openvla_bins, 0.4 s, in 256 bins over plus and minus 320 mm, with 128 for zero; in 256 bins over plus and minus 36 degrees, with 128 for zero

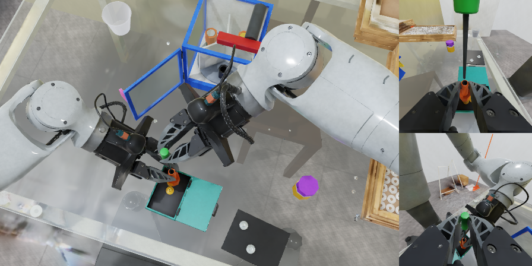R -53 34 640, -76 55 34, -47 -83 29, 14. L -56 79 762, 76 48 44, -37 87 -32, 14. Camera 834, 0 -34 -94

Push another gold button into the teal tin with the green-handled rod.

129 125 128 129 129 135 0 128 128 128 128 128 128 0
